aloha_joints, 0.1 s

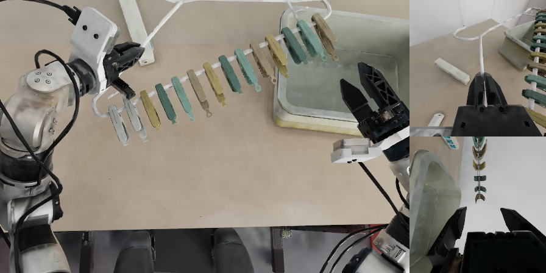R joints -34 -45 -29 23 -39 -60 31, 378 -217 227, 85 53 -3, -4 12 99, 65. L joints -66 42 -8 5 -36 74 -28, 416 119 188, 69 -52 -50, -58 -81 4, 6. Camera 151 12 701, 24 -2 -97, 7 -100 4
[-1.152, 0.736, -0.131, 0.082, -0.623, 1.298, -0.488, 0.07, -0.593, -0.792, -0.498, 0.404, -0.678, -1.048, 0.542, 0.81]

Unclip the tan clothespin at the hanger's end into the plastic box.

[-1.162, 0.737, -0.136, 0.085, -0.619, 1.297, -0.488, 0.00, -0.603, -0.787, -0.486, 0.402, -0.688, -1.049, 0.538, 0.80]
